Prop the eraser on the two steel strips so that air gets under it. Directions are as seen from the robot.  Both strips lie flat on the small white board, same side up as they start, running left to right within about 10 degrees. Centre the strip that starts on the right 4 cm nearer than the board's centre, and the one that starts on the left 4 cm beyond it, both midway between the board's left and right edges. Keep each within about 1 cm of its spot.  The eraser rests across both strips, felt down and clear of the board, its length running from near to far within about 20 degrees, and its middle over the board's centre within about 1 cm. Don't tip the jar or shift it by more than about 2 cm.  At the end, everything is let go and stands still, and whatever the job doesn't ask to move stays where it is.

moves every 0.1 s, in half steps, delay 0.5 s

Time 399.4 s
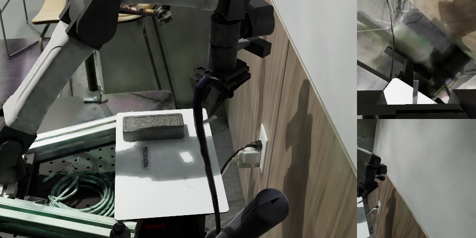C539 R517648435500600500567500425031

R486518492
R486516492
R488514491
R491508493
R495504496
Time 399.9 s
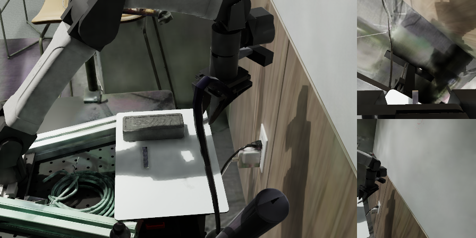C539 R517653436500600501563500422031

hold
hold
hold
hold
R501496497
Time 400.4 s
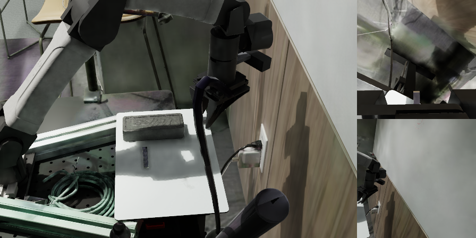C539 R515655435498600500562501422031

R499496498
hold
hold
hold
hold
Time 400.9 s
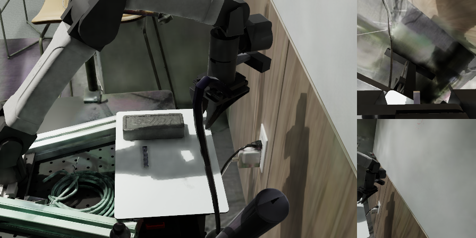C539 R515656435498600500562501422031

R500496500
R500496500
R500496500500500500469
R500496500500500500469
R501496502503500501484
R502496503502500499493
R502498503502500499493
R502498503502500499493
R501470502502498499493
R502444503502494499493
R500422477502464496493
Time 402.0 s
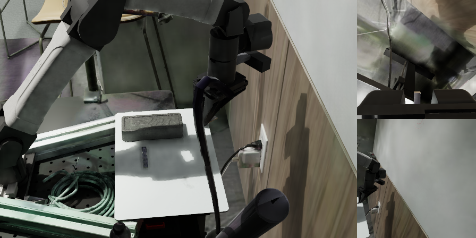C539 R516655435499600499562500422007

R509410453507436489493
R493430418506406490493
R481458390505388492493
R477500376501380497493
R481528379499374498493
R491550419498392501493
